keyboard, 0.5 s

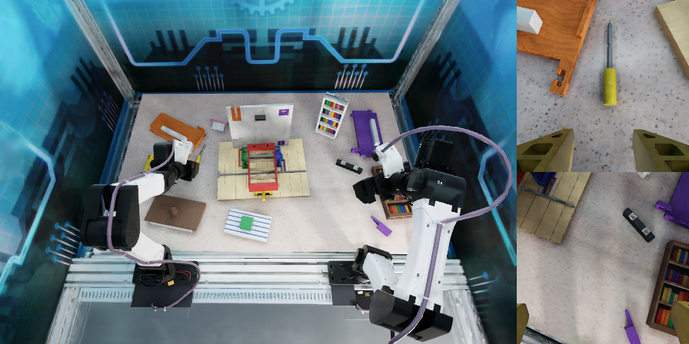R 300 691 350, -23 82 52, 91 0 41, 92. L -274 893 525, 17 74 65, 96 1 -26, 37. Camera 942, -2 88 48, 100 2 0

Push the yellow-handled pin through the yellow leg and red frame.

L> d4 f19 w13
